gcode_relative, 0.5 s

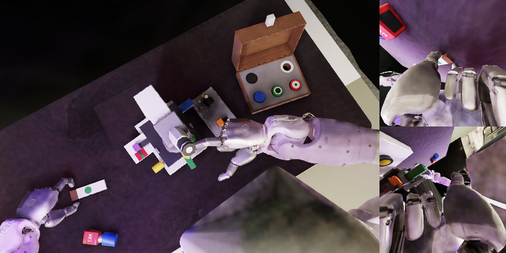R 277 -41 155, -8 86 -50, -96 -21 -20, 88, tips -68 -43 199, -68 -144 199, -28 -76 100, -9 -79 93, 10 -87 83. L 423 353 12, -8 -33 -94, 97 -23 0, 47, tips -55 68 199, -53 125 199, -23 75 103, -3 77 97, 16 85 87. Camera 247 38 952, 17 -11 -98, -54 -84 0

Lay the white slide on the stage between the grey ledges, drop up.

T1 G91 G1 X0.0 Y0.0 Z0.0 A0.0 B0.0 C0.0 S89.9
T2 G91 G1 X0.0 Y0.0 Z0.0 A0.0 B0.0 C0.0 S15.8
T2 M100 (thumb) 5.7 9.9 -2.7
T2 M100 (index) 3.7 -9.1 -2.3
